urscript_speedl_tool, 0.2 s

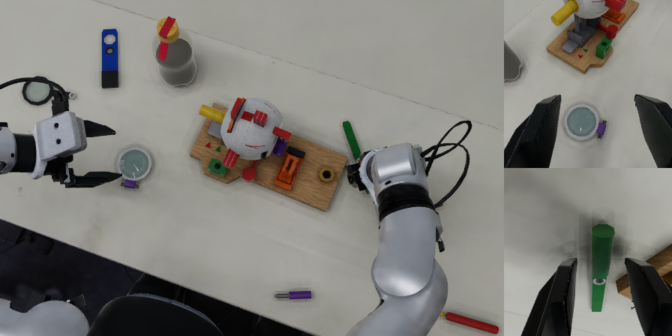R 173 924 235, -6 98 19, -96 0 -28, 35. L -191 811 234, 80 58 15, 19 -1 -98, 56. Camera 941, 0 97 26, 100 0 0

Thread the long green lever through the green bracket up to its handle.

speedl(in_tool([0.002, 0.000, 0.019, 0.00, 0.00, 0.00]), a=5) # right
rq_move(150) # right
speedl(in_tool([0.000, 0.000, 0.000, 0.00, 0.00, 0.00]), a=5) # left
rq_move(76) # left
